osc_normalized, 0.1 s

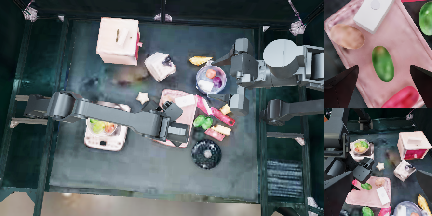R 37 -161 350, 9 80 -59, 99 -12 -1, 86. L -34 -52 60, 29 -27 -92, -68 -73 0, 69. Camera -157 -26 925, 19 0 -98, 3 -100 0

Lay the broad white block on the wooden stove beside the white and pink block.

[-0.085, -0.064, 0.016, 0.003, -0.001, 0.065, -1.00, 0.000, 0.000, 0.000, 0.000, 0.000, 0.000, -0.59]
